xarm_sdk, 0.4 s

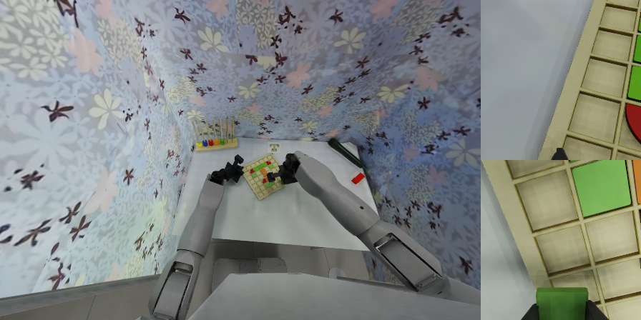R 521 -172 42, 0 0 -100, 98 22 0, 23. L 614 50 19, 60 -59 -55, -70 -71 -1, 0. Base. Camera 162 61 824, 53 0 -85, -1 -100 0
right.set_servo_cartesian([521.5, -172.2, 41.7, -179.9, 0.1, 102.7])
right.set_gripper_position(218)
left.set_servo_cartesian([613.9, 50.0, 19.2, -179.1, -56.7, -45.5])
left.set_gripper_position(0)
base.move(0.0, 0.0, 0.0)

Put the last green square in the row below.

right.set_servo_cartesian([530.0, -163.4, 36.4, -179.6, 0.2, 109.6])
right.set_gripper_position(150)
left.set_servo_cartesian([608.9, 53.2, 9.3, -179.5, -55.1, -44.9])
base.move(-0.1, -0.2, 0.0)
